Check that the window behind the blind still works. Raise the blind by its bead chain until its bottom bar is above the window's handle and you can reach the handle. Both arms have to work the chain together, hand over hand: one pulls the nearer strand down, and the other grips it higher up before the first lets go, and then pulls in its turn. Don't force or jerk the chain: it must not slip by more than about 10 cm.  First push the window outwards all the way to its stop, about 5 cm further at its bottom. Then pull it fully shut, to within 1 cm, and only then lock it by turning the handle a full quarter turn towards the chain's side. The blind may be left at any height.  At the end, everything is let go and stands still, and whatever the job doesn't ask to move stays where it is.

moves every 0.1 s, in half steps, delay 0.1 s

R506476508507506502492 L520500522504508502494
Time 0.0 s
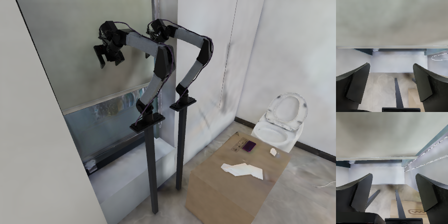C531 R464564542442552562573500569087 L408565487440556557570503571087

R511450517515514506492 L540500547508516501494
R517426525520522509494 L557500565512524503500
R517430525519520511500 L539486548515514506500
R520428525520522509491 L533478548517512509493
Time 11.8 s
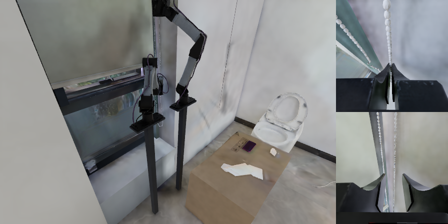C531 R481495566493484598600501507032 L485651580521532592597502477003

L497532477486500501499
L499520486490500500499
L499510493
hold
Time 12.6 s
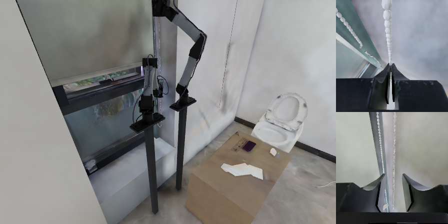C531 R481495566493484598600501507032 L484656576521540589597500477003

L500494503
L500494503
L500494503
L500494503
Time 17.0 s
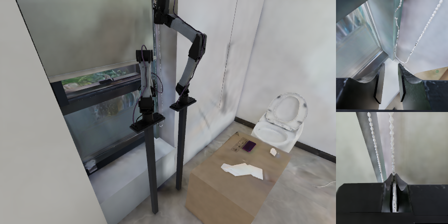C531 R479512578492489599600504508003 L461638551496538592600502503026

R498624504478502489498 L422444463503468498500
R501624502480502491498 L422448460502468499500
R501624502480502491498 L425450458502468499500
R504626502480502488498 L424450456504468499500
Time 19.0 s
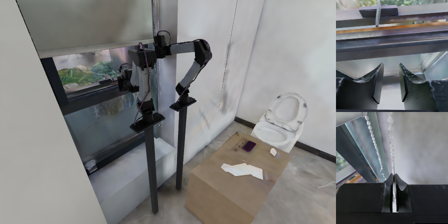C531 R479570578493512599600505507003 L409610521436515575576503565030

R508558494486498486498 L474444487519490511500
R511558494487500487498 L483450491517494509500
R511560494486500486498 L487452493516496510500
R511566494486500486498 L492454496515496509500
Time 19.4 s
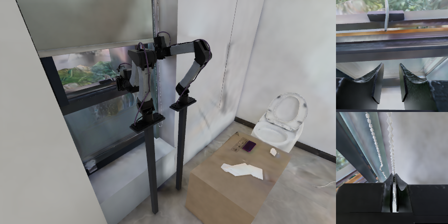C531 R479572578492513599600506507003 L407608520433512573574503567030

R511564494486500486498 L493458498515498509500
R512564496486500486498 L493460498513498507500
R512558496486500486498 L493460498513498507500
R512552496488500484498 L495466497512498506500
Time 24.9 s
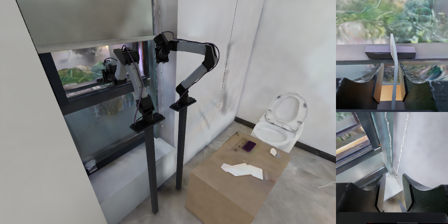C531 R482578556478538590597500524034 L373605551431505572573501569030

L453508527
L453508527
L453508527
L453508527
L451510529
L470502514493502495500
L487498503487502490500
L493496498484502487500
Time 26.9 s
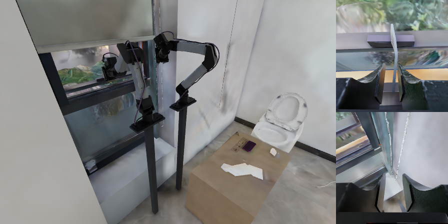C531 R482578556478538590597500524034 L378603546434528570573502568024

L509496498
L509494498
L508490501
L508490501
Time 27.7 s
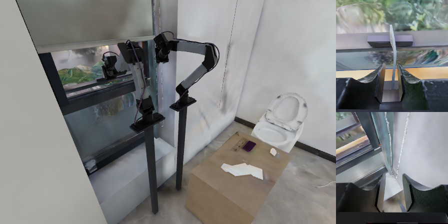C531 R482578556478538590597500524034 L379602546435528571574502567024

hold
hold
hold
L499502498500500500476
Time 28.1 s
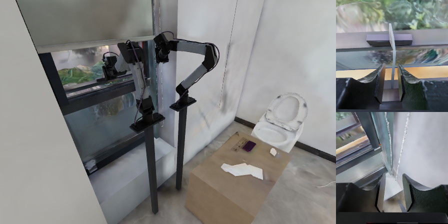C531 R481578556478538590597500524034 L379603546436528571574501567018

L499502498500500500476
L497500500500498500489
L488502492498494501500
L489500493
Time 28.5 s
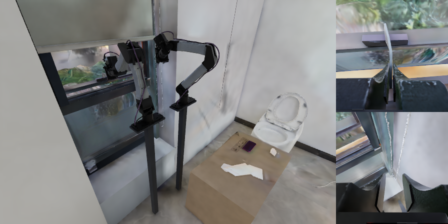C531 R481578556478538590597500524034 L381603547438528573576500565005

L491500492
L496500488
L502500483
L512500473
L521500463
L529498456
L529498456
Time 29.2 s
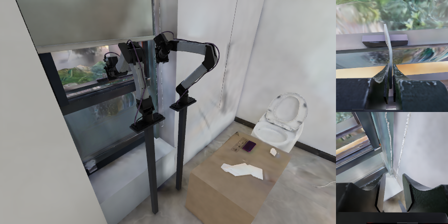C531 R481578556478538590597500524034 L384603544438528573576500565005

L527496458
L527496458498494501496
L529496456498494501496
L529494456498494501496
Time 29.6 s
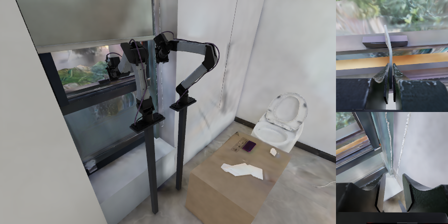C531 R481578556478538590597500524034 L389602539438528574577500564005

L529494456498494501496
L529494456498494501496
L521494465498492501496
L519494467498492501496
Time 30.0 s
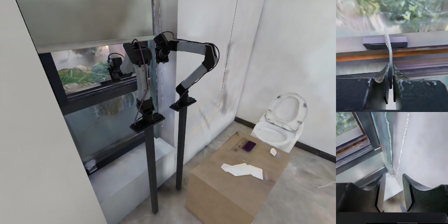C531 R481578556478538590597500524034 L393602534438528574577500564005

L516494469498492501496
L513496472498492501496
L515496470498492501496
L513496472498492501496
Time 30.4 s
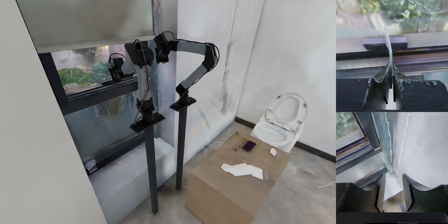C531 R481578556478538590597500524034 L395602533438527574577501564005

L510496474497492500496
L510496474497492500496
L510496474497492500496
L510496474497492500496
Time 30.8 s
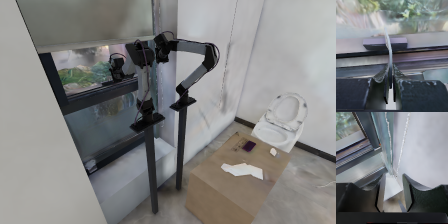C531 R481578556478538590597500524034 L396602532438527574577500564005

L508496475497492500496
L500500500500500500496
hold
L492500506
L492500506
L517492502498498501528
L542484498497496500528
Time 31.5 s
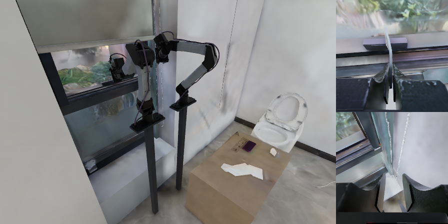C531 R481578556478538590597500524034 L396602531438527574577501564010

L560486521497496500536
L569492547499500498516
L556508570498500497523
L544514580496498495515
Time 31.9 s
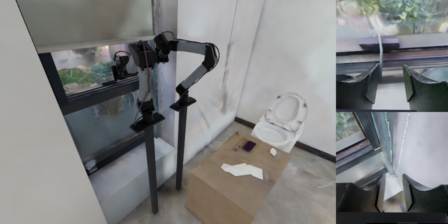C531 R481578556478538590597500524034 L404598534435526571574503567052

L534510575498502494509
L531506583501504494512
L528504590503506495512
L523502602502508496511
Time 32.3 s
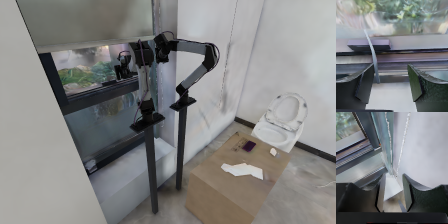C531 R481578556478538590597500524034 L406601545432528568572505569073

L517500607505510496505
L506496600505510496500
L500496592505510496500
L502494573506510498500
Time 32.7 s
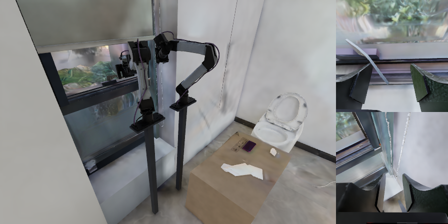C531 R481578556478538590597500524034 L405602554432529568572505570076

L503492567506510498500
L502490563506510498500
L497490564506512498500
L498490558507512499500
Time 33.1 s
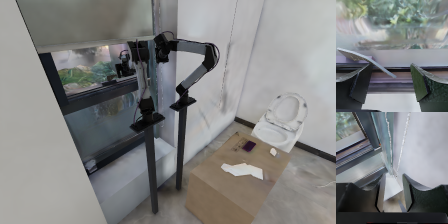C531 R481578556478538590597500524034 L402602559432530567571505570077

L500490554509512498500
L502490554509512498500
L500490554509514498500
L503490552509514498500
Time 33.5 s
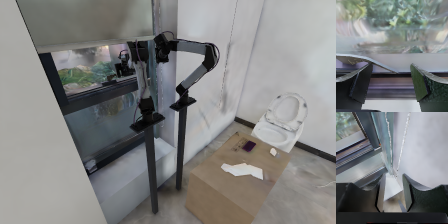C531 R481578556478538590597500524034 L401603561432530567571505570077

L503490549507514499500
L502490547507514499500
L503490546507514499500
L507490543507514499500
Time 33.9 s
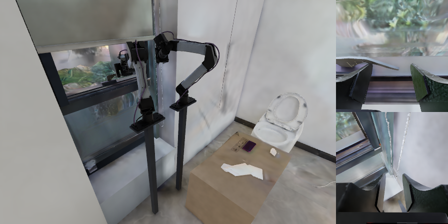C531 R481578556478538590597500524034 L400603563432530567571505570077

L508488542507514499500
L510488541507514499500
L510488541507514499500
L510488541507514499500
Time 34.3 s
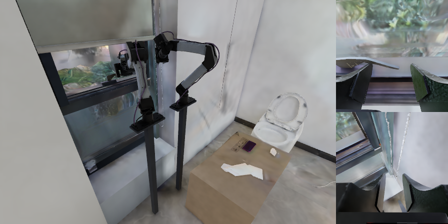C531 R481578556478538590597500524034 L400603563432530567571505570077

L512488537507514499500
L514488530507512499500
L514488530507512499500
L514488530507512499500
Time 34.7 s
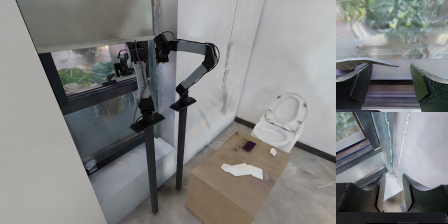C531 R481578556478538590597500524034 L399603564432530567571505570077

L512488528508512501500
L511488527510512500500
L511488527510512500500
L511488527510512500500
L512488528510512500500
L512488528508512501500
L512488528508512501500
L533486507510512500500
L554484485510512500500
L562482476510512500500
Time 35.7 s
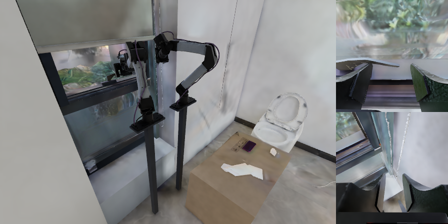C531 R481578556478538590597500524034 L402604563434531569573504568077

L567474449508510501500
L552460430511502504500
L535464426511496507500
L527466422511494507500
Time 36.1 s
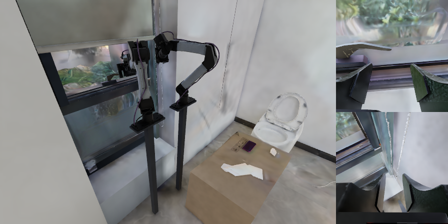C531 R481578556478538590597500524034 L409600557438528573576502565077

L522474421509494508500
L519480418506494508500
L510482438505494506500
L507482448505494506500
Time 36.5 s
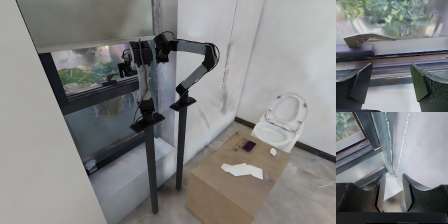C531 R481578556478538590597500524034 L413596548437524574577501564077

L507490451502494506500
L509498447501494504500
L507496448499496506500
L504496453499496506500
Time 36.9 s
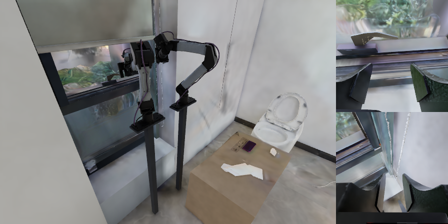C531 R481578556478538590597500524034 L415593544437521575577500564077

L503502456499494506500
L501506456498494504500
L499506457498494504500
L499502457498494504500
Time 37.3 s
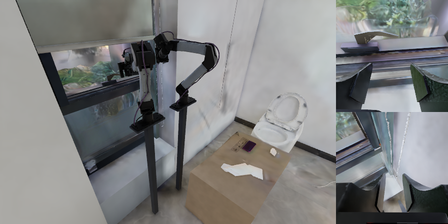C531 R481578556478538590597500524034 L416592541438520576577500564077

L497504461498494504500
L497510467495494504500
L495516471494494502500
L495516471494494502500
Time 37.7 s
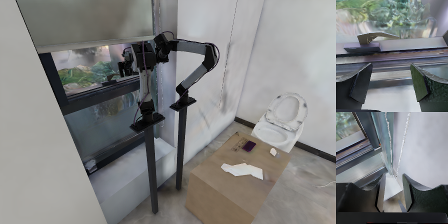C531 R481578556478538590597500524034 L416591540437518576577499564077

L495516471494492502500
L495516471494492502500
L494512477495494504500
L495506484497494502500
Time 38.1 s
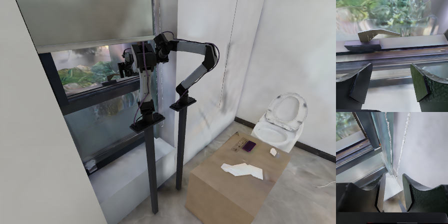C531 R481578556478538590597500524034 L417592538437519576577501564077

L494502489
L495500494
L496500495
hold
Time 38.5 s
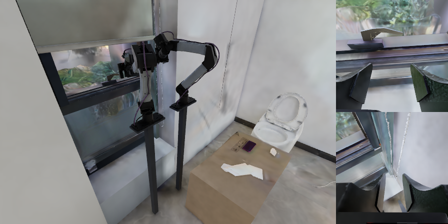C531 R481578556478538590597500524034 L416592537436519574576502565077

hold
hold
hold
hold
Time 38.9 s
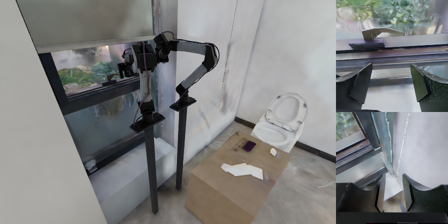C531 R481578556478538590597500524034 L416593536435519574576502566077

hold
hold
hold
hold
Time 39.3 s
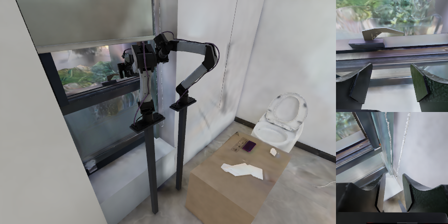C531 R481578556478538590597500524034 L416593536435519574575502566077

hold
hold
hold
hold
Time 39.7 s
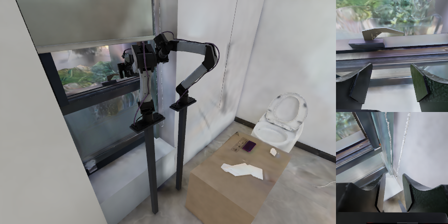C531 R481578556478538590597500524034 L416593536435519574575502566077

hold
hold
